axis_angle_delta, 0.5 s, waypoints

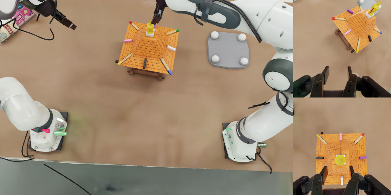R 428 -20 411, 4 26 -96, 99 -14 0, 54. L 366 355 407, 9 -47 -88, -69 -67 29, 45. Camera -262 -6 1205, 35 0 -94, 5 -100 2

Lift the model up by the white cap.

right position: 0.6 1.8 -6.3; rotation: -0.77 0.63 0.05 0.6; gripper: 5.4
left position: 0.0 0.0 0.0; gripper: 4.5
